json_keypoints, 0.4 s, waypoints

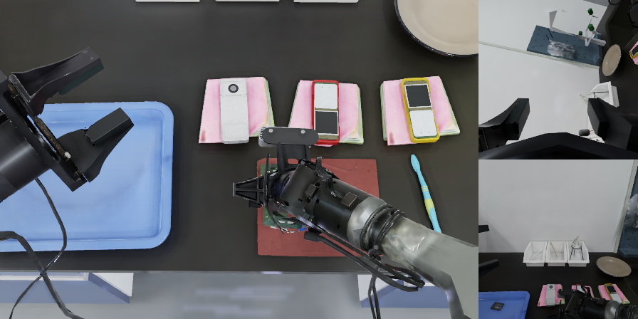R 270 -64 69, 34 7 -94, 1 100 7, 60. L 247 133 419, 64 -76 -2, -18 -13 -98, 71. Camera 5 -2 854, 38 1 -93, 0 -100 -1
{"right": {"points": [229.8, -72.0, 182.0, 269.8, -103.7, 66.3, 270.3, -23.9, 72.3]}, "left": {"points": [169.9, 224.3, 421.7, 239.2, 126.8, 375.1, 255.5, 138.4, 463.7]}}

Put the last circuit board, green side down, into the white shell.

{"right": {"points": [225.2, -73.4, 161.7, 261.3, -108.6, 45.6, 262.1, -28.4, 49.3]}, "left": {"points": [170.0, 224.2, 421.9, 239.1, 126.7, 374.6, 255.7, 138.4, 464.7]}}
